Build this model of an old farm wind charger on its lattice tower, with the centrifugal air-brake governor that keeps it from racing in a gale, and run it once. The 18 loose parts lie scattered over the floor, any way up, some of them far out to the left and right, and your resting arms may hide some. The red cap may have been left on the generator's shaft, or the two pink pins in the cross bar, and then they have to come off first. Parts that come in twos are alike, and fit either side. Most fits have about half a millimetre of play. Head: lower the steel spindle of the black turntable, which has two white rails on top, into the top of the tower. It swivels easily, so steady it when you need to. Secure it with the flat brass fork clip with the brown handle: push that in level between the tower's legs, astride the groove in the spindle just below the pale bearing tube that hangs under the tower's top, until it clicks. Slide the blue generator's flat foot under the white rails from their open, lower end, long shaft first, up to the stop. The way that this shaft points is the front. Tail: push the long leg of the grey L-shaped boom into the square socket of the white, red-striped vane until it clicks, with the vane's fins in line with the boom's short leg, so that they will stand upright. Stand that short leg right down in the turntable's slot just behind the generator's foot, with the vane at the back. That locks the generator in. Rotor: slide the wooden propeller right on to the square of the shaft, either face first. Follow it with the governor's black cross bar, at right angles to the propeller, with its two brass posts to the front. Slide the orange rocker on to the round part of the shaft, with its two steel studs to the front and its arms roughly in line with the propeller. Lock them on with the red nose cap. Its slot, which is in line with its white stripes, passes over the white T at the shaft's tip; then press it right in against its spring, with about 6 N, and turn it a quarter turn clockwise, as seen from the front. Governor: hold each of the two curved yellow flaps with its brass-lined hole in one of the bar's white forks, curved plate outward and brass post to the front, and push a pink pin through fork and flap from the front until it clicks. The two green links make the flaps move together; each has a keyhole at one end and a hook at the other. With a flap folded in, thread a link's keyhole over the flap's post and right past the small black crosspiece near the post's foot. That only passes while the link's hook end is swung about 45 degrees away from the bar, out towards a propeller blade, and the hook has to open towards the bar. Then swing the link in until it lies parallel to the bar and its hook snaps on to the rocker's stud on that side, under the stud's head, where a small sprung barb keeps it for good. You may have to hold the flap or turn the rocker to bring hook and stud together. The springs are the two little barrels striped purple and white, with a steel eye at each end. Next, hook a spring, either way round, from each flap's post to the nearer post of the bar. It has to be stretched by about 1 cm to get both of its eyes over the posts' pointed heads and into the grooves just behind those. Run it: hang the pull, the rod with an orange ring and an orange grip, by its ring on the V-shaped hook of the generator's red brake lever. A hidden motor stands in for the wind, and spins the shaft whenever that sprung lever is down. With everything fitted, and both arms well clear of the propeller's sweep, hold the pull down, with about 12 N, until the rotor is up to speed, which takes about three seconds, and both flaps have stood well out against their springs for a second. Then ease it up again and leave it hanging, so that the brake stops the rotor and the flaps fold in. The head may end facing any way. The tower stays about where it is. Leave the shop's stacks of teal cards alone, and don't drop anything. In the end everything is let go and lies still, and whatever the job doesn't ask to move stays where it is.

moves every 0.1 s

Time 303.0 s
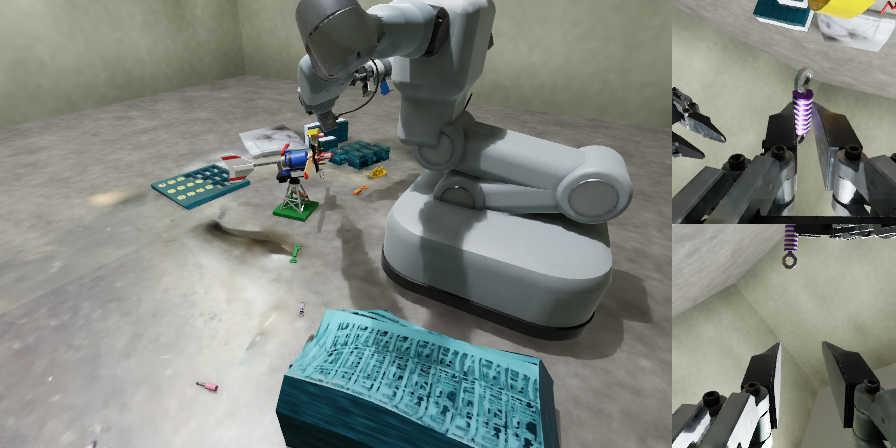C533 R499557572421505439548443433027e644528637 L488573550497534594408535485011e502511397

L502483517502508506490
L503485516502508506490
L503484515503507505490
L501487512502506504490
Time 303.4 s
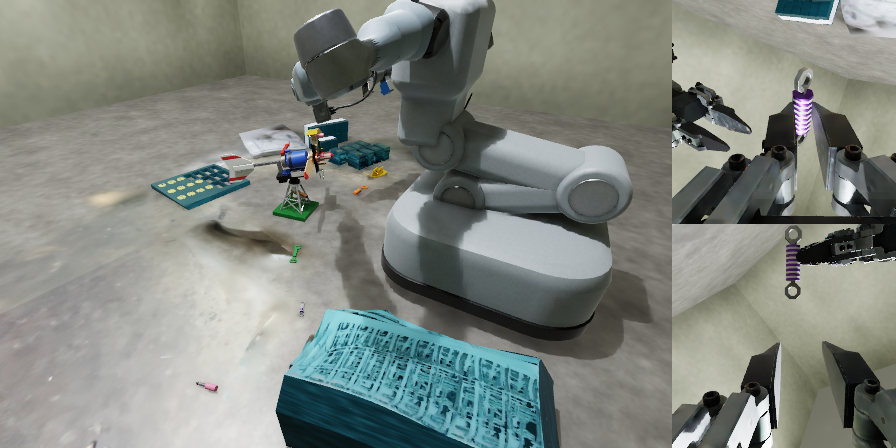C533 R499557572421506439548444433027e644528637 L490567556506532595404529496011e500519399

L501491509501504503490
L500492507501503503490
L501493506501503502490
L500493506501503502490
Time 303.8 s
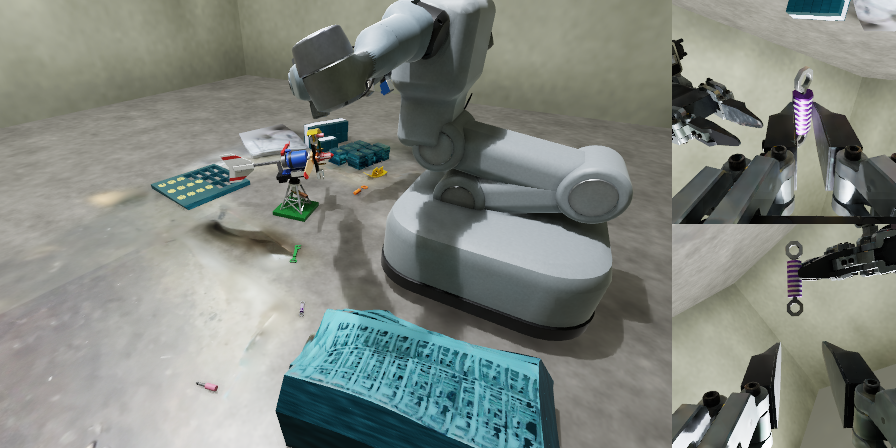C533 R499557572421506439548444433027e644528637 L491565559510531594404527502011e499524400

L500494506501503503490
L500494506501503503490
L501494506501503502490
L499495504
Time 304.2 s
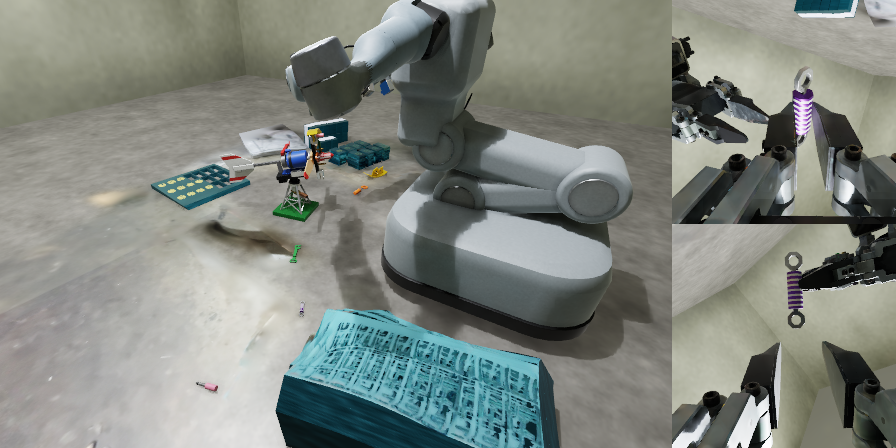C533 R499557572421506439548444433027e644528637 L492563561513531594403524506011e498528401

L498497501
hold
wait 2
R492501494500501500500
R486502489499502499500
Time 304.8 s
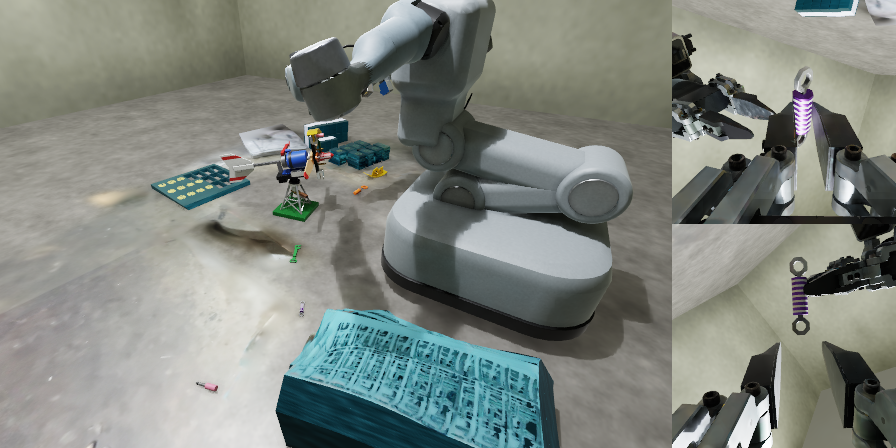C533 R497558571421507440547443432027e644532636 L492563561513531594403524506011e498528402

R488500489
R490500491
R490501493
R491500494
